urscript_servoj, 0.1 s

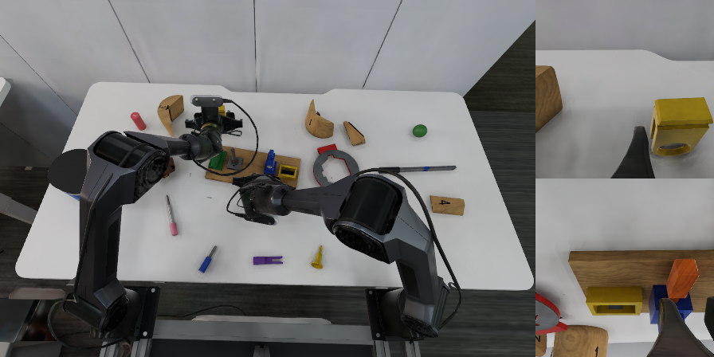R joints 59 126 -72 -60 44 -65, 326 -7 58, 58 -12 -80, 19 98 -1, 26. L joints -25 133 -74 -48 -32 31, 544 150 89, 87 4 -49, 4 -100 -2, 66. Camera -12 3 765, 44 -2 -90, 0 -100 2
servoj([1.0273, 2.2062, -1.2649, -1.0441, 0.7678, -1.1331]) # right
rq_move(189) # right
servoj([-0.4340, 2.3178, -1.2976, -0.8364, -0.5615, 0.5358]) # left
rq_move(86) # left

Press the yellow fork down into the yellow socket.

servoj([-0.4210, 2.3664, -1.3710, -0.8668, -0.5239, 0.5668]) # left
rq_move(84) # left
